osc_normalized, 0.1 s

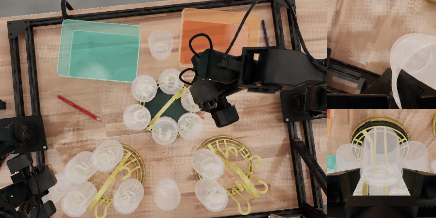R 51 -100 171, -12 44 -89, -97 -24 2, 70. L -144 384 83, 3 -8 -100, -94 -35 0, 4. Camera 0 9 799, 4 -1 -100, -11 -99 1

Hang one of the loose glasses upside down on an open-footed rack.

[0.000, 0.002, -0.012, 0.003, -0.002, 0.000, -0.43, 0.000, 0.000, 0.000, 0.000, 0.000, 0.000, 1.00]
